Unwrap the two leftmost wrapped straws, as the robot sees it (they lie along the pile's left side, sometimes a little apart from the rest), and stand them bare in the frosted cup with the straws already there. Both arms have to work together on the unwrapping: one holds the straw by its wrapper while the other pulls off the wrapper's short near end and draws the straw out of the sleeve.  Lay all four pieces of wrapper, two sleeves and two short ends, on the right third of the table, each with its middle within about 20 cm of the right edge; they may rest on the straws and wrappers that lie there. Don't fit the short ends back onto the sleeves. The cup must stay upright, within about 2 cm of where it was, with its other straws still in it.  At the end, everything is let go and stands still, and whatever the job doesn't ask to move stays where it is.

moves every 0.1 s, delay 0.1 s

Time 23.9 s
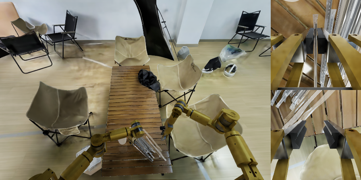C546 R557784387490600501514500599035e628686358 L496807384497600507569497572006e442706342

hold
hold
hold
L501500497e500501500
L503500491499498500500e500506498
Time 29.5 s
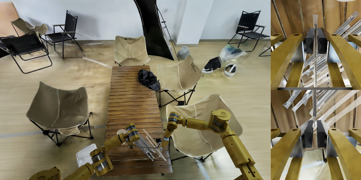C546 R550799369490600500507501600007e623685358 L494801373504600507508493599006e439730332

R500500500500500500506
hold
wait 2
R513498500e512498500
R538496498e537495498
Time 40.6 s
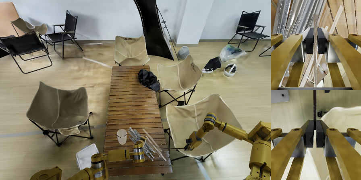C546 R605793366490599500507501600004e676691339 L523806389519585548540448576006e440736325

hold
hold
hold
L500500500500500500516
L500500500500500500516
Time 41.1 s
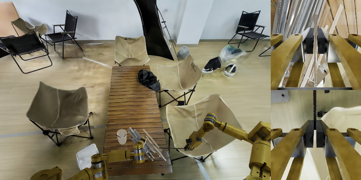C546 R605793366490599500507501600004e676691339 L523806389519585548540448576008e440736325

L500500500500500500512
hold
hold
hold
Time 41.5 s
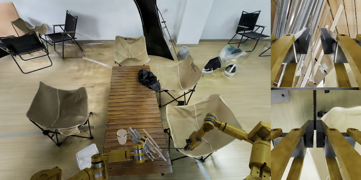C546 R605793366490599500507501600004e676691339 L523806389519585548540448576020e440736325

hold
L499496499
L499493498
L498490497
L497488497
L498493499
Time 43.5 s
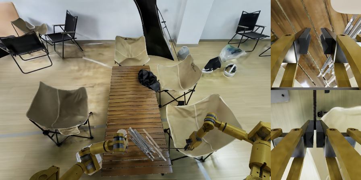C546 R605793366490599500507501600004e676691339 L474792361506599513536486592020e416737336

L437477487498502505500e471497508
L451482493500503504500e477497506
L470489497500502503500e486498503
L488495499e495499501
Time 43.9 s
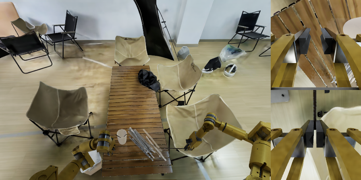C546 R605793366490599500507501600004e676691339 L454784356500599511540490591020e407736338

L498499500
hold
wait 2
R496499505502498500500e499499501
R486498520507494501500e493497506
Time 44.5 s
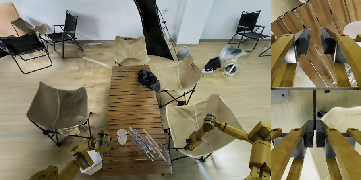C546 R606793366490600500507500600004e675690340 L453784356500599511540490591020e406736339

R471495540513489502500e485494512
R455489558519483503500e476490518
R439478572525478503500e468486522
R425465580530473502500e460480524
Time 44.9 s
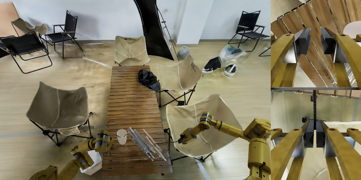C546 R589789389484596524484473595004e667686346 L453784356500599511540490591020e406736339

R409449580534467500500e453474524
R397433574538463498500e447468522
R386418561541461496500e444463517
R380407542544459493500e441458511
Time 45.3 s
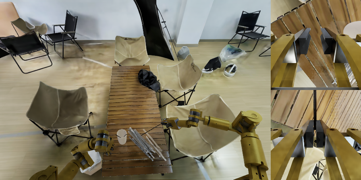C546 R548763421463573557443433548004e648675353 L453784356500599511540490591020e406736339

R376402517545457490500e440455504
R379405492545457488500e442454496
R387414471544458486500e445456490
R399429454542461485500e448459485
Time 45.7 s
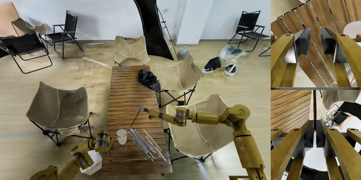C546 R498724422432540561430442459004e625658353 L453784356500599511540490591020e406736339

R415445445539465485500e453463481
R432463443534469485500e460468480
R450477450527475488500e467475481
R467486463520483491500e476482484
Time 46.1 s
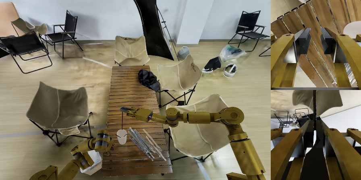C546 R469707400414529542453487413004e610646347 L453784356500599511540490591020e406736339

R481494477513490494500e486489490
R492497491505496498500e494496496
R498500498
hold
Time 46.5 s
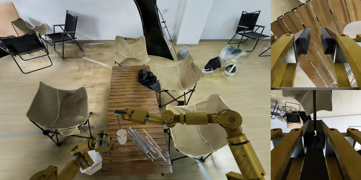C546 R464705394412529537461499408004e605643344 L453784356500599511540490591020e406736339

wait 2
R500506500e500504502
R498522499499499500500e500518511
R497543498499498499500e502538521
R498560498498498500500e504557527
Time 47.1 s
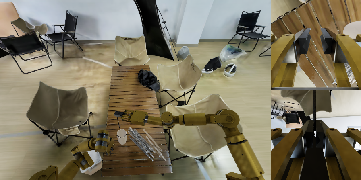C546 R463713393411530535464501407004e605651348 L453784356500599511540490591020e406736339

R500571498497499501500e507570526
R504576498e509576521
R508575498498501500500e510576514
R511567499498503500500e511569507
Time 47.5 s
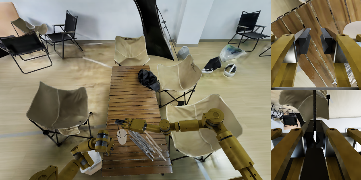C546 R463740393411529534464501407004e607676355 L453784356500599511540490591020e406736339

R511554498498503500500e510555502
R508535498e507535499
R504516499e503515499
R501504500
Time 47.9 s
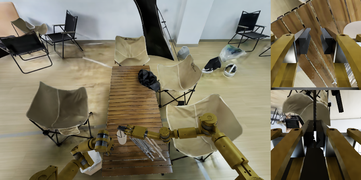C546 R466756392412530536462499407004e610693357 L453784356500599511540490591020e406736339

hold
hold
hold
R500500500500500500533
R500500500500500500533
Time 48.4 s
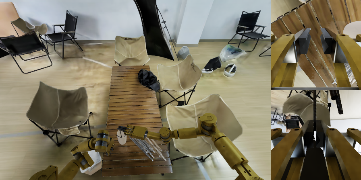C546 R466756392412530536462499407011e610694357 L453784356500599511540490591020e406736339

R500500500500500500525
R500500500500500500507
hold
hold
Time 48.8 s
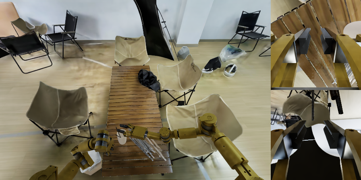C546 R466756392412530536462499407035e610693357 L453784356500599511540490591020e406736339

hold
R500496500
R500492500
R500489501
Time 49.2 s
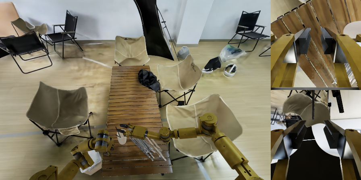C546 R466754392412530536462499408035e610692357 L453784356500599511540490591020e406736339

R500488501
R500488501
R500488500
R500493500
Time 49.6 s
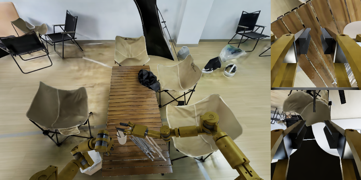C546 R467750393412530536462499408035e611688357 L453784356500599511540490591020e406736339

R500498500
hold
hold
R501500501498501500500e500499500
R504500505494505502500e501499500
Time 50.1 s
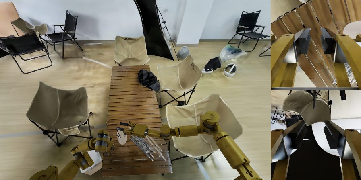C546 R467750393412530536461498408035e611687357 L453784356500599511540490591020e406736339

R509500512489509504500e503500500
R514502515484512506500e505500501
R520504519479516507500e507500501
R525508519475519508500e508501501
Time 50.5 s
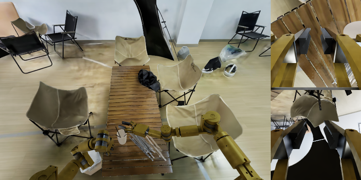C546 R472751399417533545447474420035e612687357 L453784356500599511540490591020e406736339

R530511520471523510500e510501501
R536517517468525510500e510501501
R541522511466527510500e512500501
R546527505465530510500e512501501
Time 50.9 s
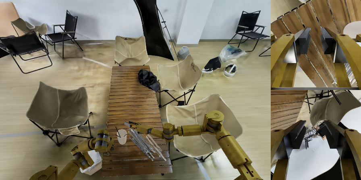C546 R487758406430546555431436466035e616687358 L453784356500599511540490591020e406736339

R549531495465531510500e512501501
R551533485465531509500e514501501
R553533476465531507500e514500500
R553532467465532505500e514500500
